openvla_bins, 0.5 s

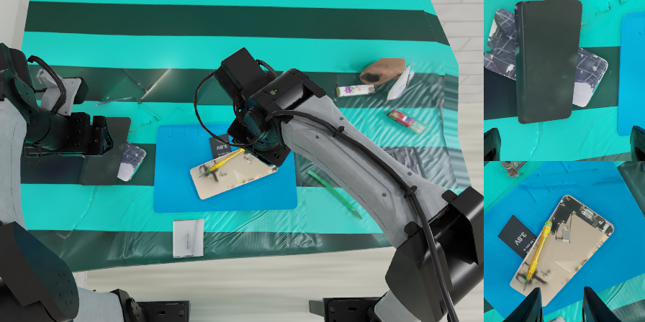R 26 -29 730, -10 17 98, 83 55 -1, 28. L -284 -31 732, 15 16 98, 99 -1 -15, 88. Camera 814, 0 -31 -95

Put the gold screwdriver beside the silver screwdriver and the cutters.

93 128 140 109 147 170 75 131 132 106 135 137 120 228
